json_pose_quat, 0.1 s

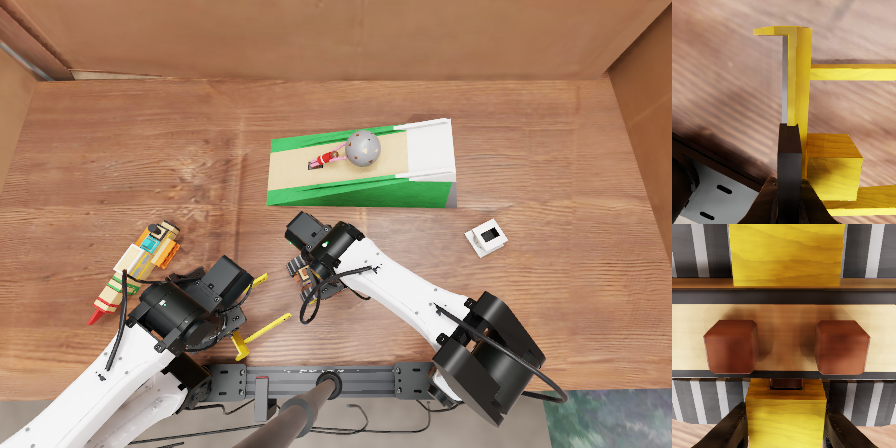R 196 -34 72, 0 1 -100, 45 -89 -1, 32. L 111 182 113, 5 5 -100, 54 -84 -2, 8. Camera 53 -33 850, 33 0 -95, -1 -100 0
{"right": {"position": [0.196, -0.034, 0.072], "rotation": [0.006, -0.973, -0.233, -0.003], "gripper": 0.032}, "left": {"position": [0.111, 0.182, 0.113], "rotation": [0.017, -0.960, -0.279, -0.031], "gripper": 0.008}}

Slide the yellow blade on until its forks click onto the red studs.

{"right": {"position": [0.205, -0.030, 0.073], "rotation": [0.009, -0.973, -0.230, -0.010], "gripper": 0.000}, "left": {"position": [0.111, 0.181, 0.112], "rotation": [0.017, -0.960, -0.278, -0.031], "gripper": 0.000}}
